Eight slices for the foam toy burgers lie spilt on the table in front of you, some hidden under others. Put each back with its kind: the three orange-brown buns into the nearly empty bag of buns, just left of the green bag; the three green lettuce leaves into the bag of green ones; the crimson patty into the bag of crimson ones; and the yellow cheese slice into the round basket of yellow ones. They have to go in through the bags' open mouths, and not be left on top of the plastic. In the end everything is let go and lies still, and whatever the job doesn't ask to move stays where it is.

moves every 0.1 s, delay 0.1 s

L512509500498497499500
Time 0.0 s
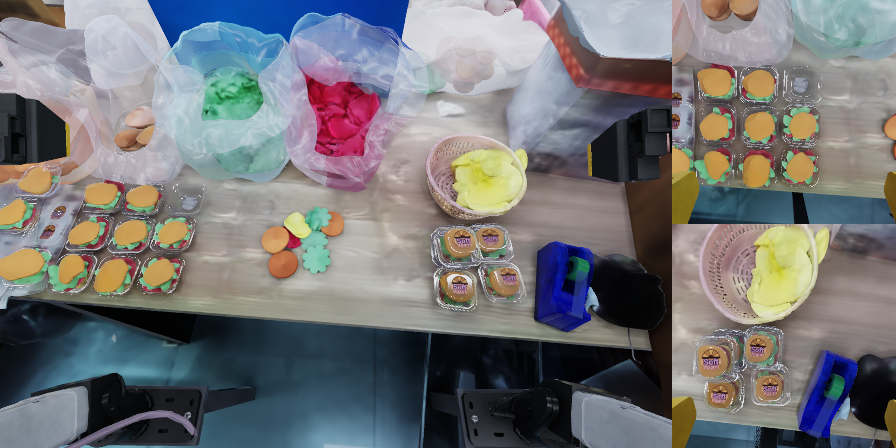C563 R588567304500590545600499502094 L412565307501587549600499500094

L524518499496493498500
L532523499494490498500
L531521497495486498500
L529520498496483498495
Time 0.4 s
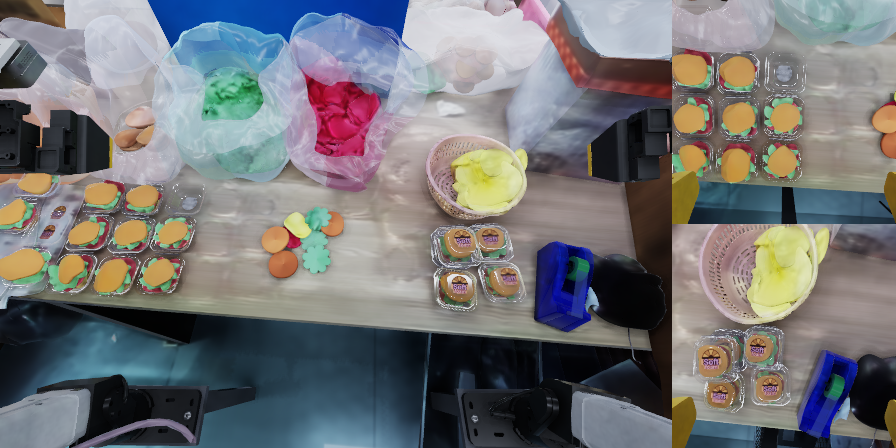C563 R588567304500590545600499502094 L421572307503591542600497501094

L528521498496482498495
L528522498496482498495
L529523499495482498500
L529525501495482498500
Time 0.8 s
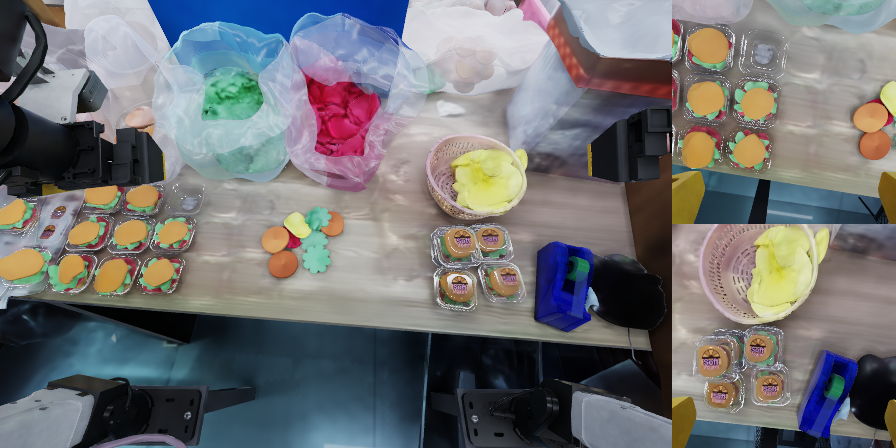C563 R588567304500590545600499502094 L433579305500593536599495513088

L530526502495482498500
L530526501495482498500
L531526501494483498500
L531526501494483498495
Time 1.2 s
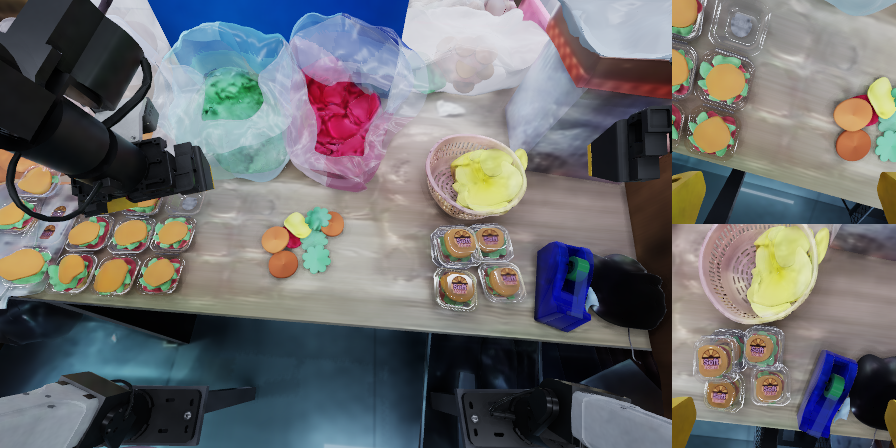C563 R588567304500590545600499502094 L444588305498596528597495525087

L532527501495484498495
L533527500495484498500
L533527499495484498500
L533527500494484498500
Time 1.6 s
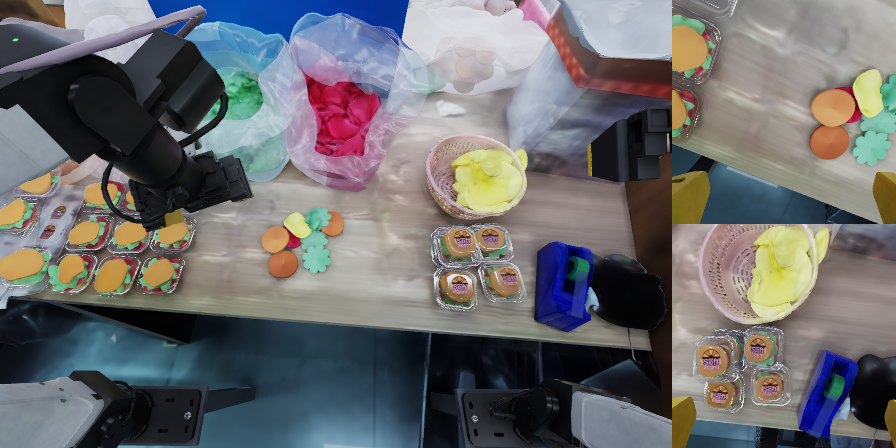C563 R588567304500590545600499502094 L456597305497598520593495538083

L534526499494484498500
L536525500494485497494
L539522501495485496494
L541520503496485495500
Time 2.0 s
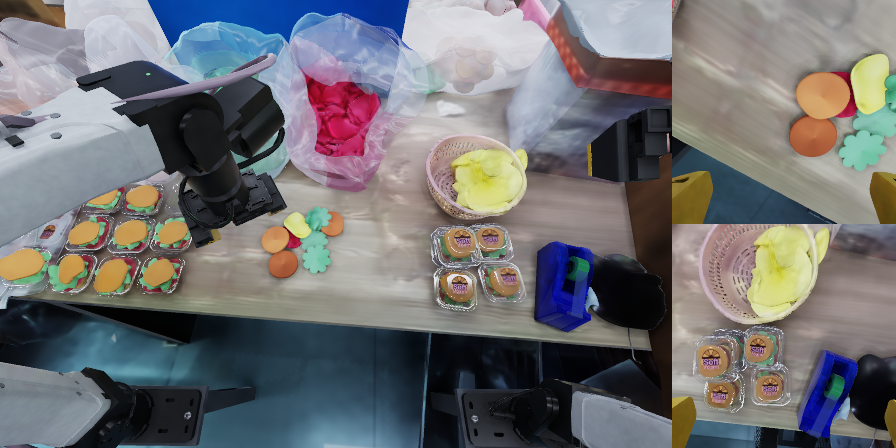C563 R588567304500590545600499502094 L465608304493599511587501550078

L541518503497486494500
L530511503498489495500
L527509502498490496500
L527507504498491496500
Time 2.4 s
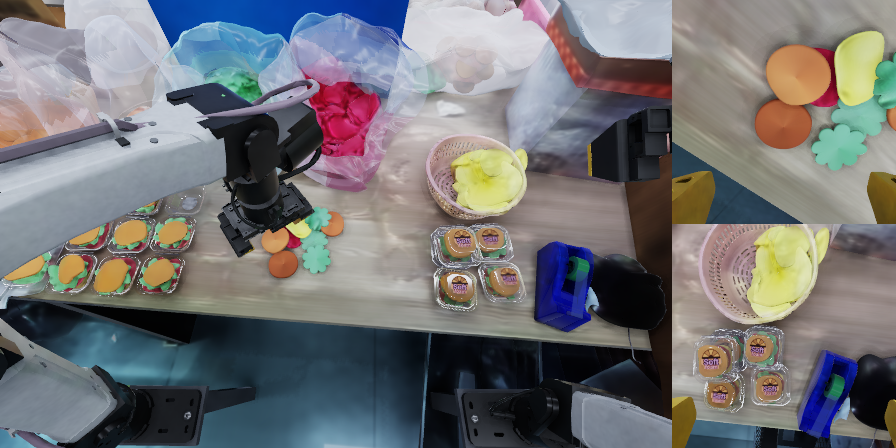C563 R588567304500590545600499502094 L475615303495600504580502559077

L528509503498492496500
L523507502499493496500
L520505502499494496495
L519503503500495497495
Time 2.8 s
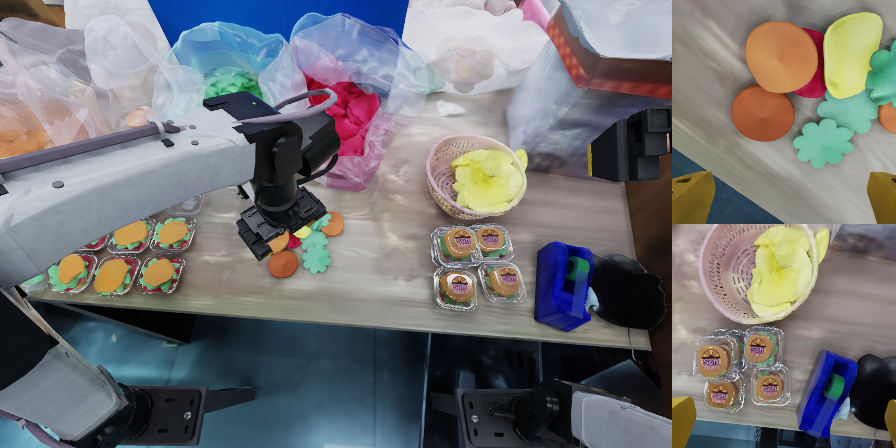C563 R588567304500590545600499502094 L480619303496600501576503565076

L518503503500496497500
L517503503500497497500
L516502503500497497500
L517502503500497497500
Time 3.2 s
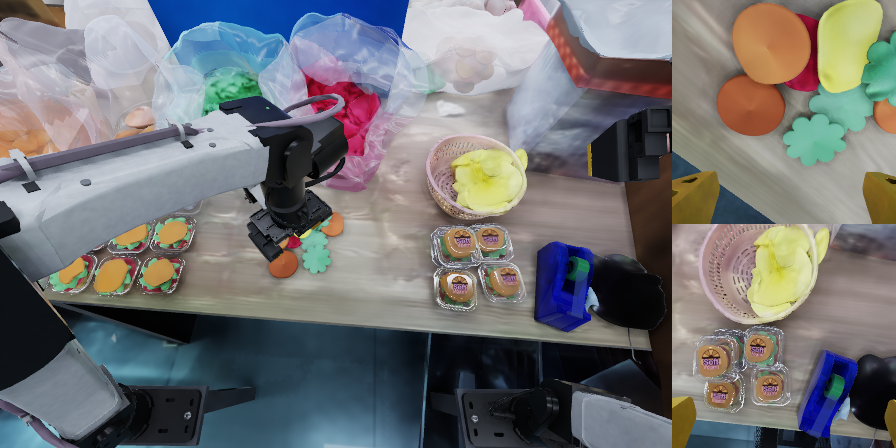C563 R588567304500590545600499502094 L483621303497600499574503568073

L517502502500497497500
L514501502500498498500
L512499503
L510497503
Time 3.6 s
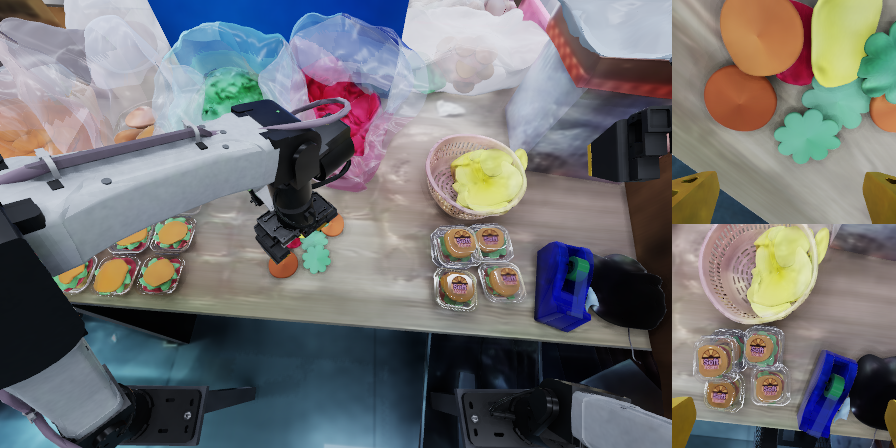C563 R588567304500590545600499502094 L486623303498600498572503569073

L509497502
L508497502
L508497502
L506498501
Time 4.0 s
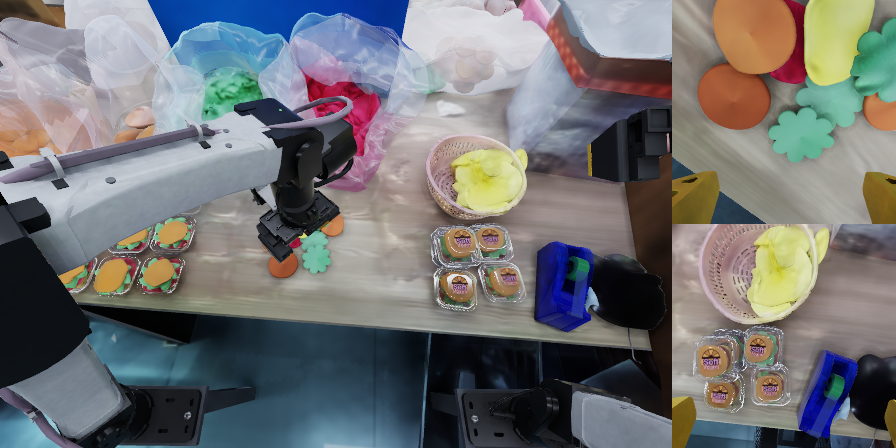C563 R588567304500590545600499502094 L487622304498600498572502570073

L503499500
L501500500
hold
hold
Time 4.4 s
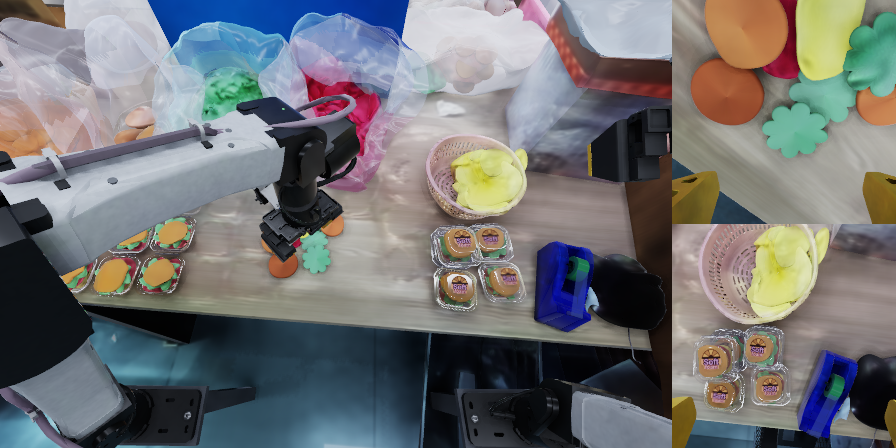C563 R588567304500590545600499502094 L488622304499600499572501570073

L511507493500501500510
L521514485500502500509
L518524485500501500505
L508532490
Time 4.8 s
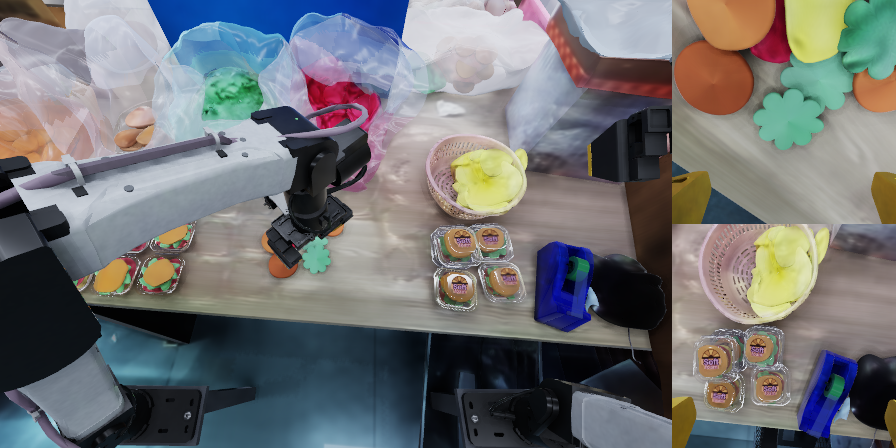C563 R588567304500590545600499502094 L493624302500600500573500568081

L494526494498498502500
L490528494497498504500
L492526495498499503500
L492527495498499502500
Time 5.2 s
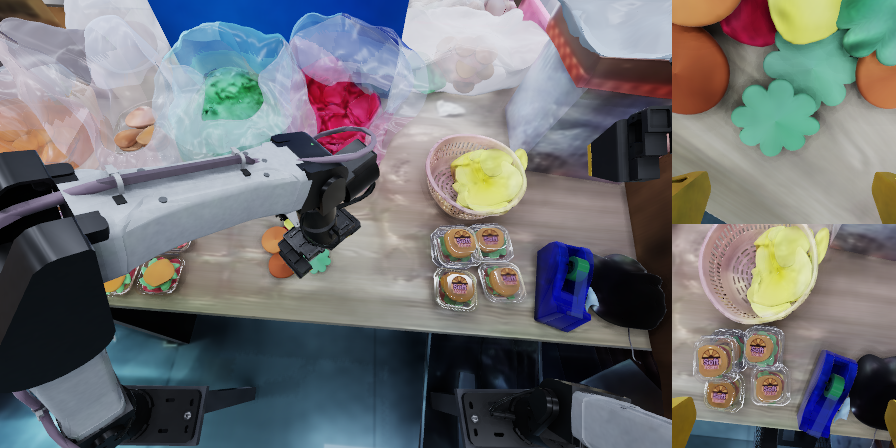C563 R588567304500590545600499502094 L495631301502600501573498568082

L490522494498500503500
L491518494498500503500
L492516495498500502500
L491517495498500503500
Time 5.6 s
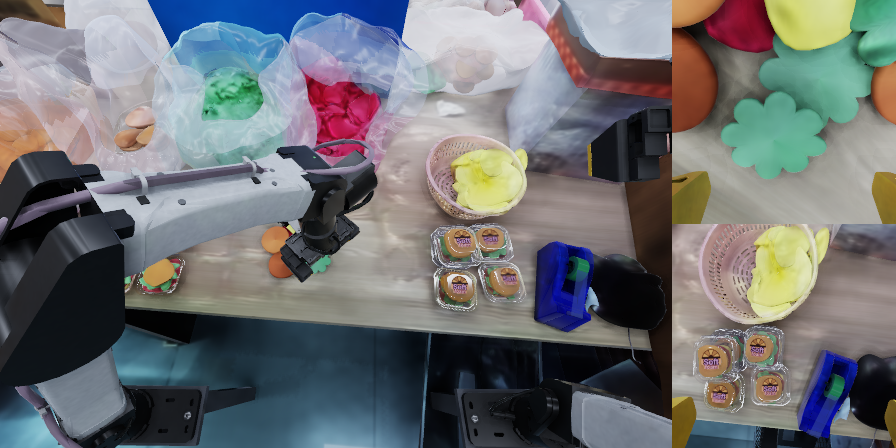C563 R588567304500590545600499502094 L495636301502600501573499569082

L491517494498500503500
L491516495498500503500
L491516494498500502500
L491516494498500502500
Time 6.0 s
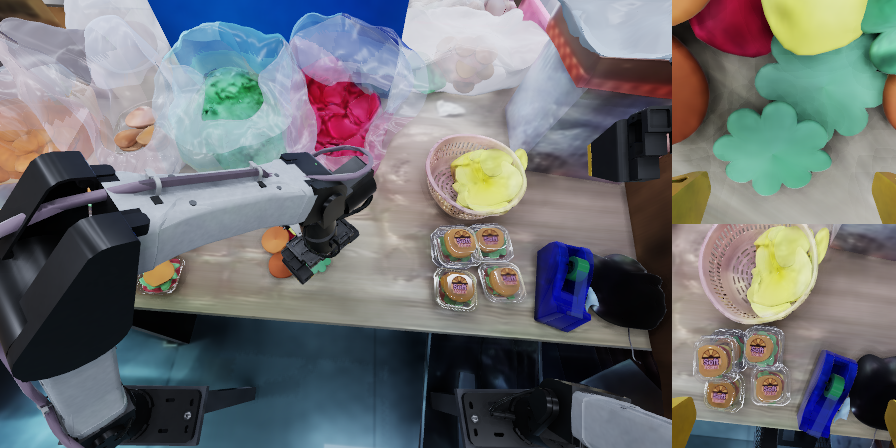C563 R588567304500590545600499502094 L495639301501600500573499569082

L491513494498500503500
L491510494498500503500
L492508495
L492507495
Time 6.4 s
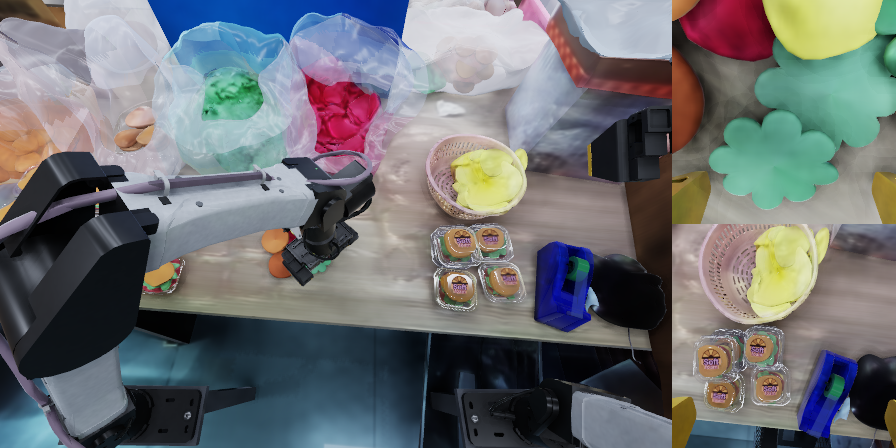C563 R588567304500590545600499502094 L495641301501600500573499569082

L492507495
L492507495
L493506496
L495504498
L495504498
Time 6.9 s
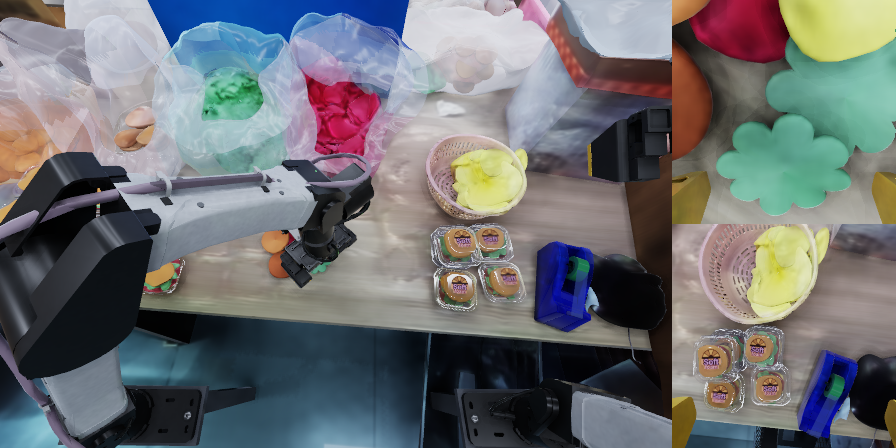C563 R588567304500590545600499502094 L494642300500600499573500569082

L495504498499500501495
L495504498499500501495
L495504498499500501491
L495504498499500501491
L495504498499500501491
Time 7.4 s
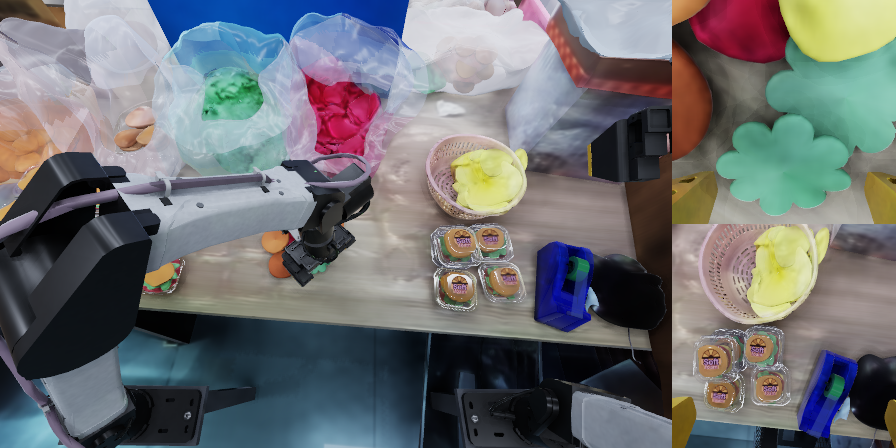C563 R588567304500590545600499502094 L494642300500600499573500569072

L496504498499500501491
L496504498499500501491
L496504499499500501491
L496503499499500501491
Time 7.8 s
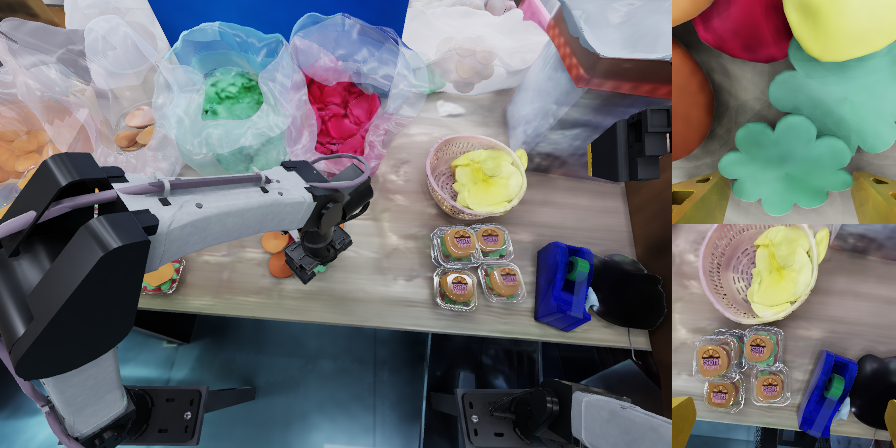C563 R588567304500590545600499502094 L494642300500600499573500569059

L496503499499500501491
L496504499499500501491
L497504499499500501491
L497504499499500501491
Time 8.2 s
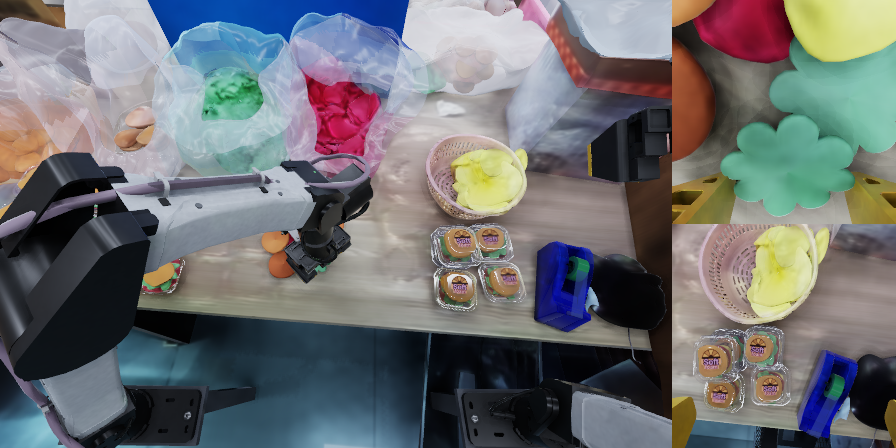C563 R588567304500590545600499502094 L494642300500600499573500569054

L497503499499500501495
L496504499499500501495
L497491499499500501495
L498479499499500501506
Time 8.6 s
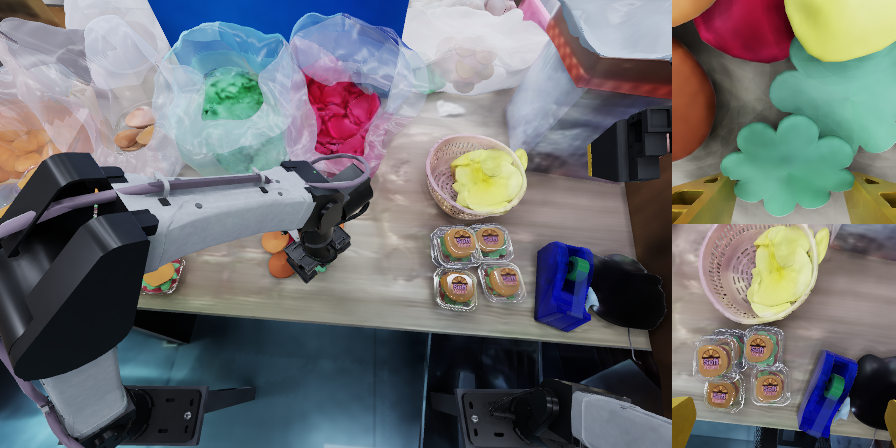C563 R588567304500590545600499502094 L494642300500600499573500569053

L499455501
L505431507503500498500
L513430514506500494500
L514439515508500491500
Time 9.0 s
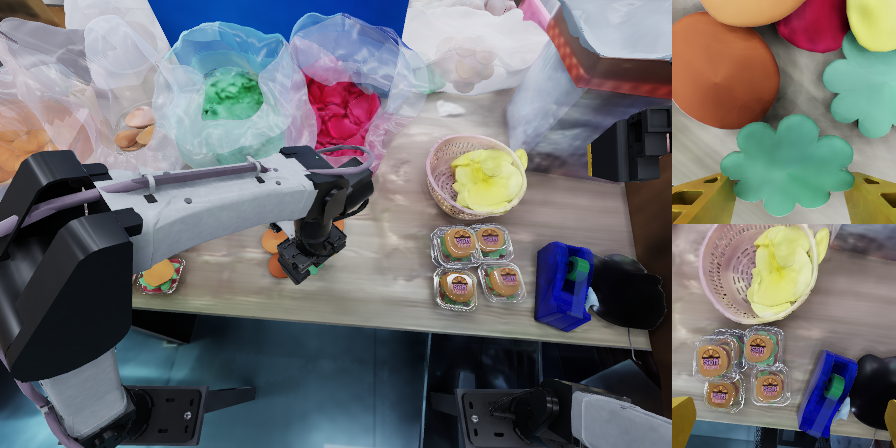C563 R588567304500590545600499502094 L491633297493599493572510568053

L509460511507500493500
L506474508505500495500
L505478507505500496500
L505478508505500495500
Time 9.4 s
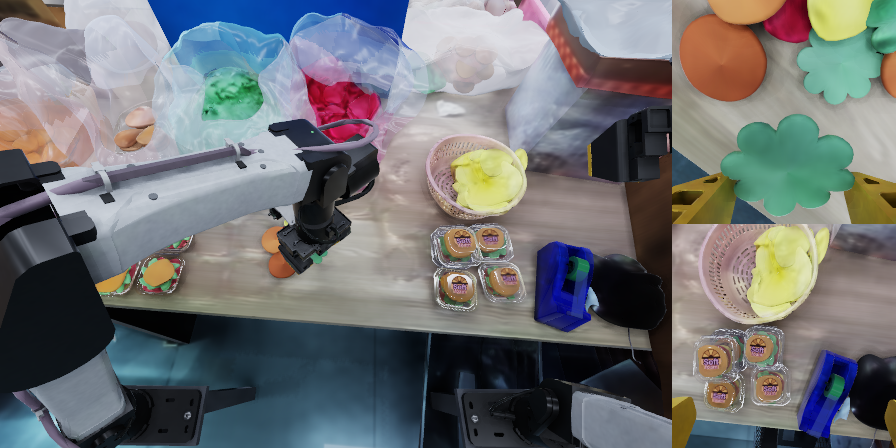C563 R588567304500590545600499502094 L492626298496600495573506569053

L505479508505500495500
L505479508505500496500
L505481506504500496500
L503487504503500497500
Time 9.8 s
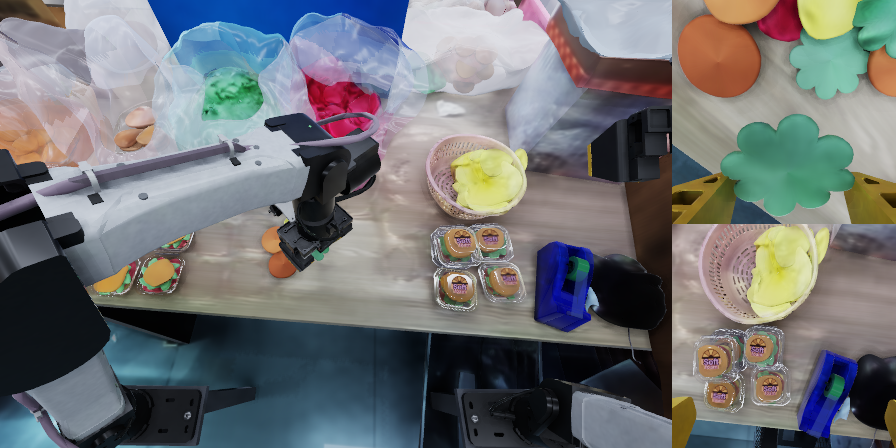C563 R588567304500590545600499502094 L493623299498600497573503569053

L500495502
hold
hold
hold
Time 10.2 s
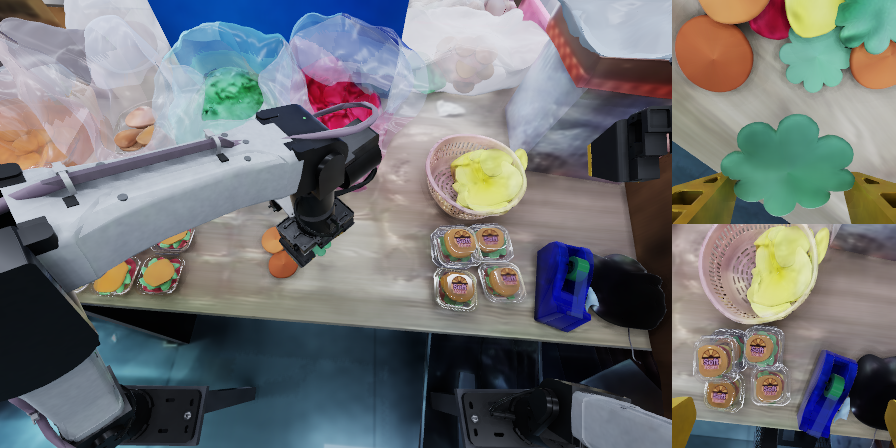C563 R588567304500590545600499502094 L494621300500600499573500569053

L492495511503504502500
L483489523506508503500
L476485533508510503500
L473483537510512504500
L473481536510514504500
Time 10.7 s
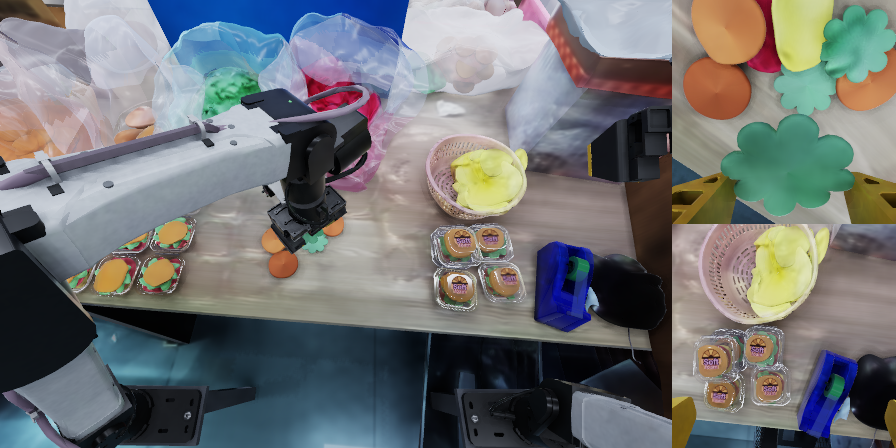C563 R588567304500590545600499502094 L489618306499600504577498564053

L474480535510515504500
L473480535510515505500
L473481536510515505500
L473481536510515505500
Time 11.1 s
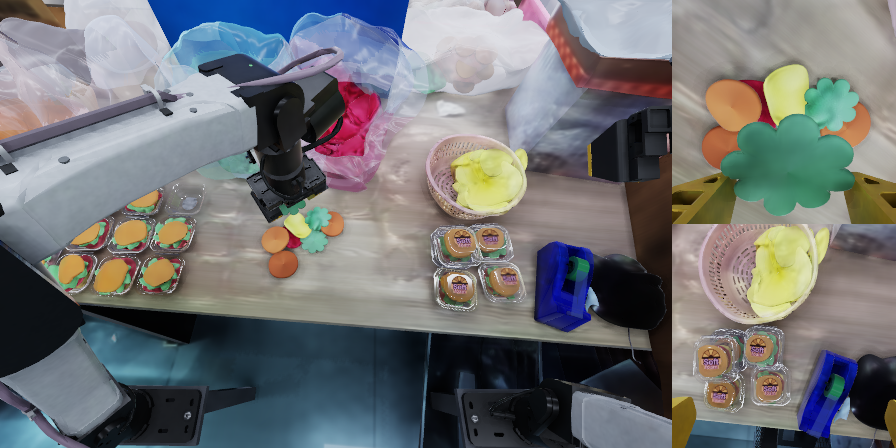C563 R588567304500590545600499502094 L481612318497599514584495554053

L472481535510515505500
L474480536510515505500
L475479536510515505500
L475479537511515505500
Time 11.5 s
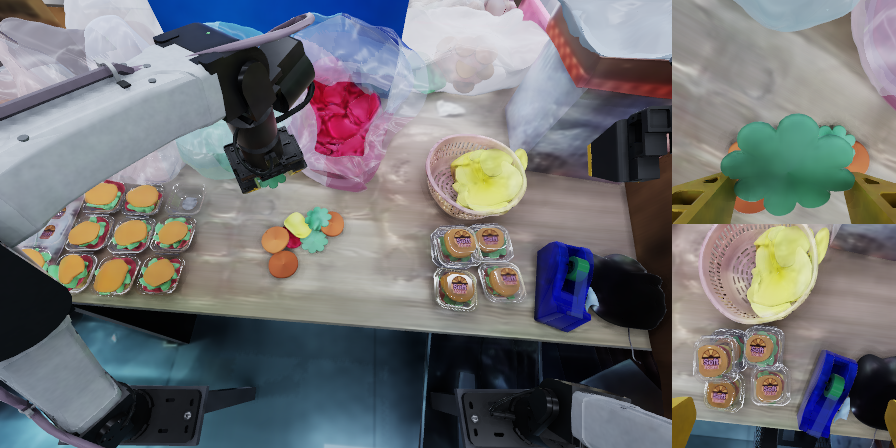C563 R588567304500590545600499502094 L473607328495597523590494542053

L475481537510515505500
L475483537510515505500
L476484539510515505500
L476489538509515506500
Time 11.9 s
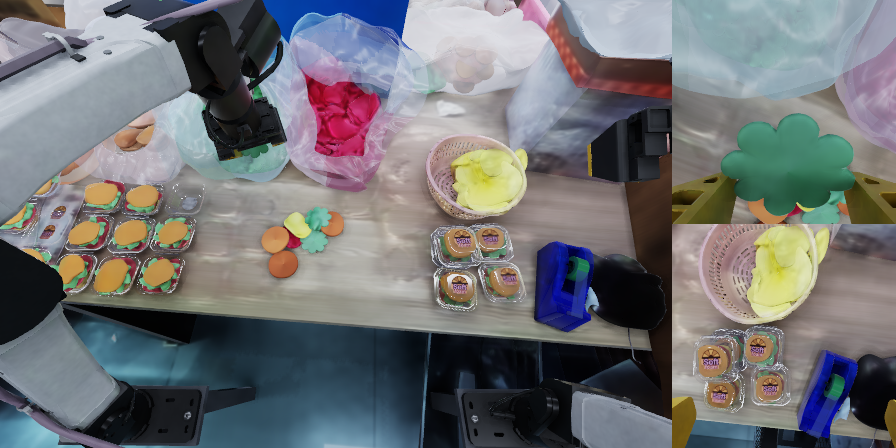C563 R588567304500590545600499502094 L465600340497594535595492529053

L477492539509515506500
L478499540508516507500
L479504541506516507500
L481510541505516507500
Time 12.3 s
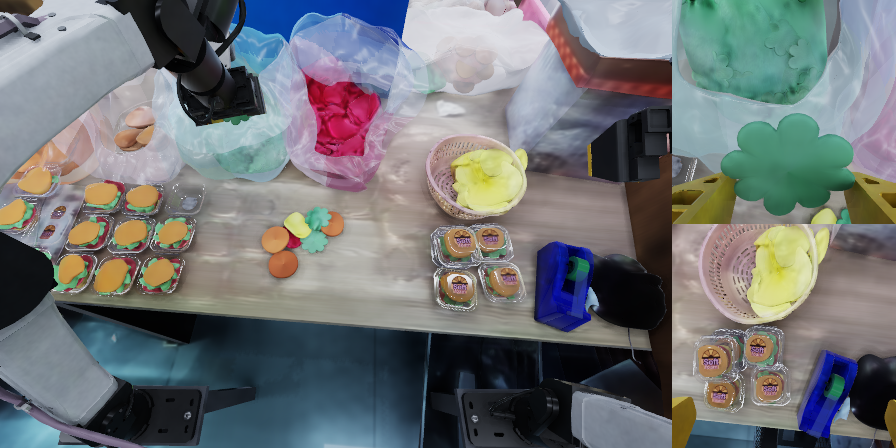C563 R588567304500590545600499502094 L457593353498587548598493516053

L483513542504516506500
L485518541505516505500
L486522541505517504500
L489533535502513503500
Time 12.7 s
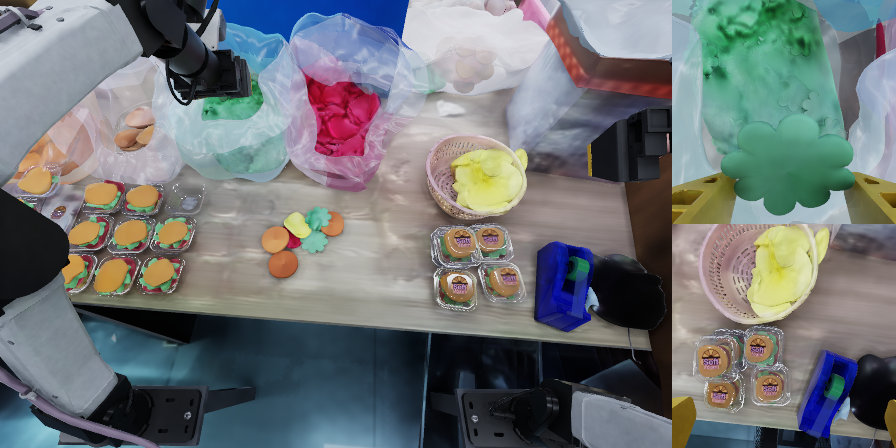C563 R588567304500590545600499502094 L450593367500582557600498503053

L491543532498509502500
L495550527497506501500
L497553525497504500500
L497554521497503499500
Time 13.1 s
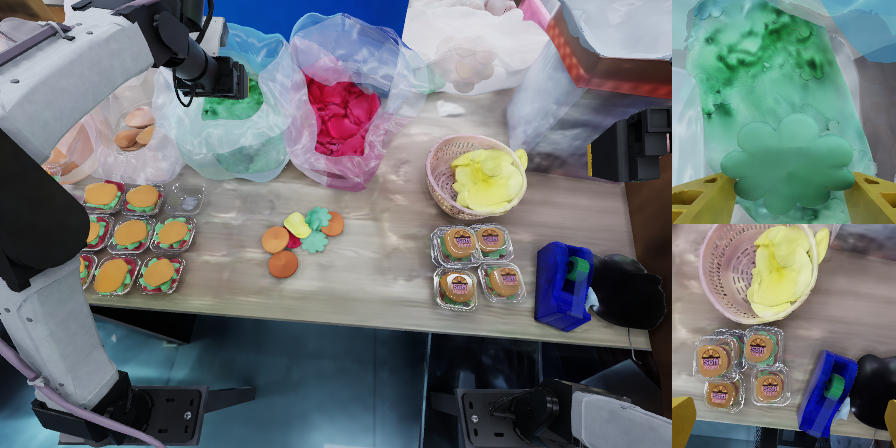C563 R588567304500590545600499502094 L446601377501580560600501496053

L496555518496502499500
L497548511495502499500
L497546508494502499500
L498542508495502499500
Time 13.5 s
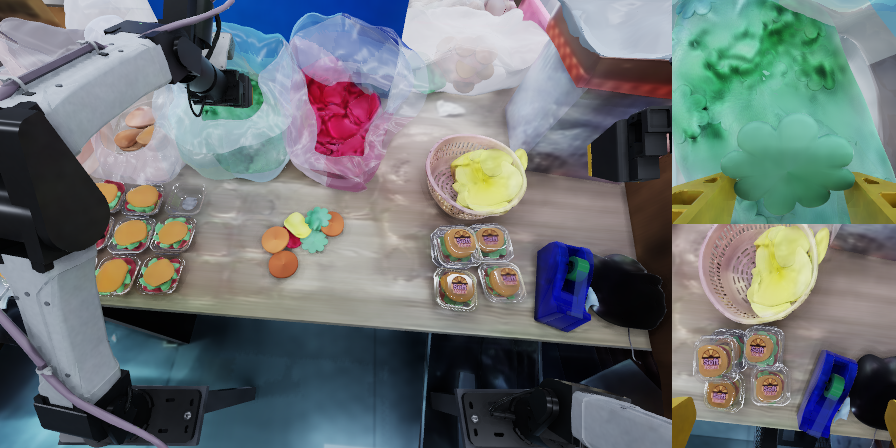C563 R588567304500590545600499502094 L444612383502580560600501495053

L498541509496501499500
L498537509497501499500
L498530507497501499500
L498527505497501499500
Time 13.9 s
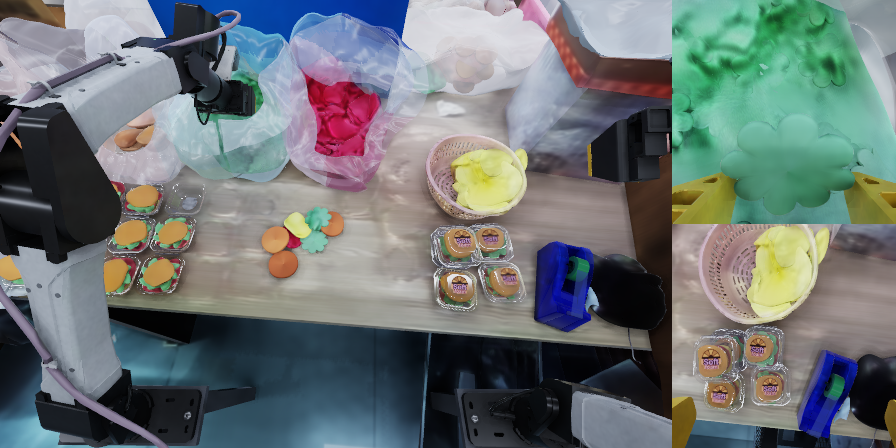C563 R588567304500590545600499502094 L444618385502581559600502495053

L499525506
L499525507
L499525507
L499525507
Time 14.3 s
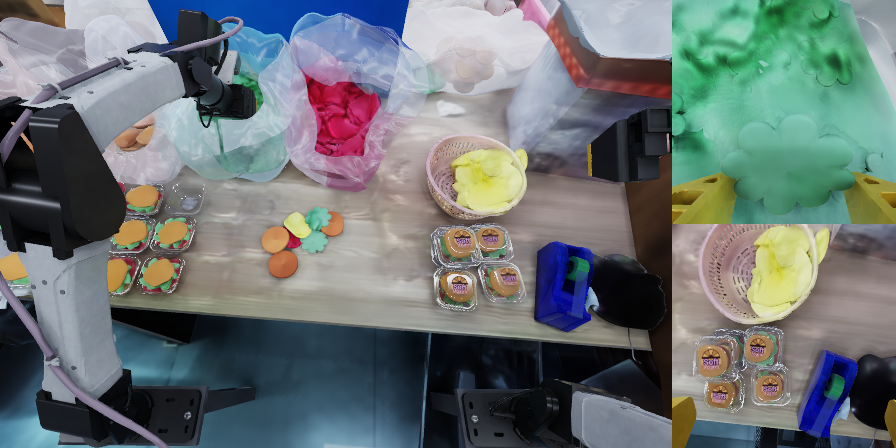C563 R588567304500590545600499502094 L444622386502581559600502495053

L498524506
L499521505
L500519504
L500517504498501498515
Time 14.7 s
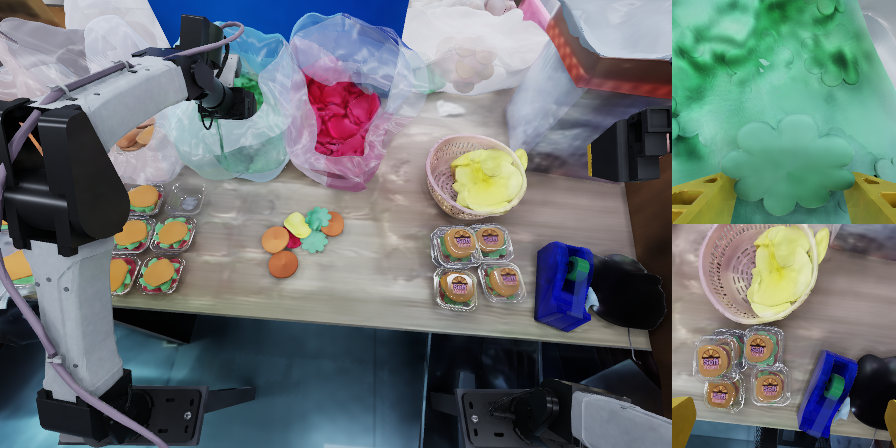C563 R588567304500590545600499502094 L443623387502581558600502495053

L500517504498501498515
L500518503498501498508
L500519502
L500517500
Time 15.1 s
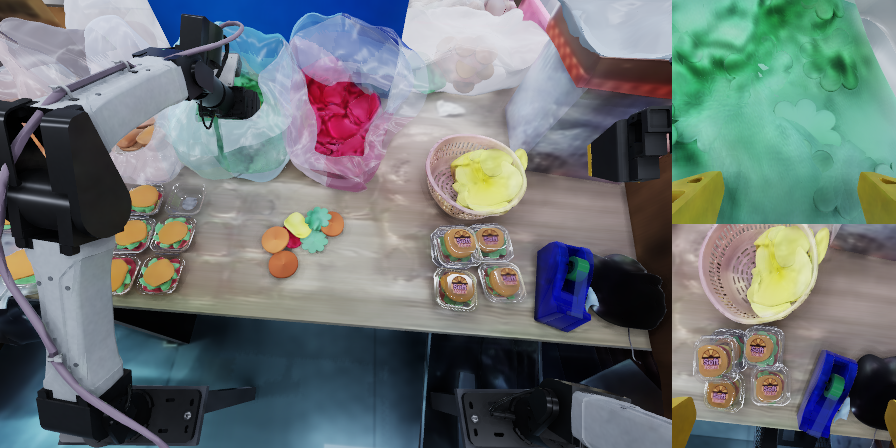C563 R588567304500590545600499502094 L443624388502581559600501494067

L500510500
L500503500
hold
hold
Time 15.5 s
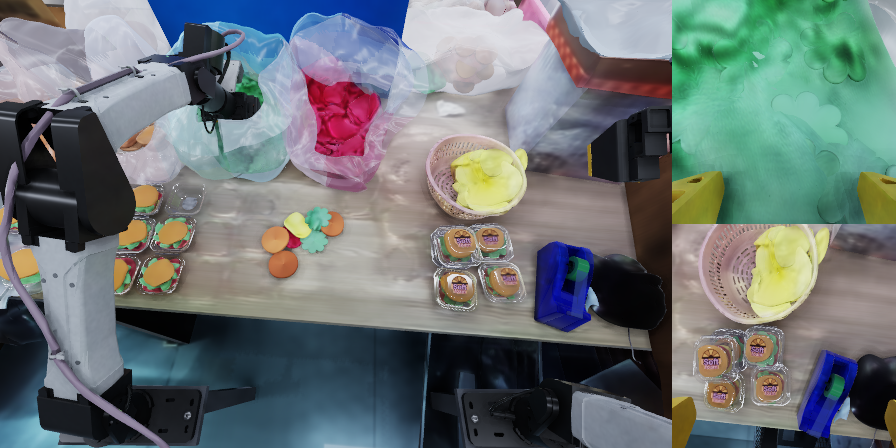C563 R588567304500590545600499502094 L443628388504582557600500494067

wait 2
L503479489
L506457478
L509435470
L511413470505500500500
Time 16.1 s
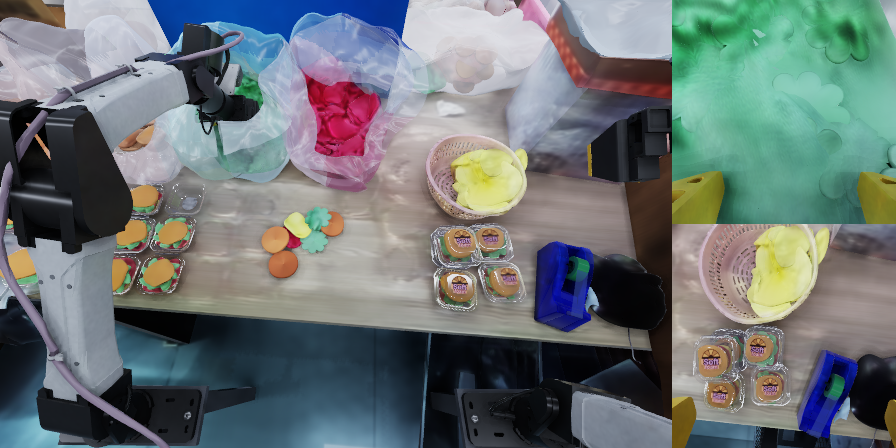C563 R588567304500590544600499502094 L443626384503585553600500494067

L512427481507500499500
L518438474505500499500
L520447463501499500500
L523456455497498500500
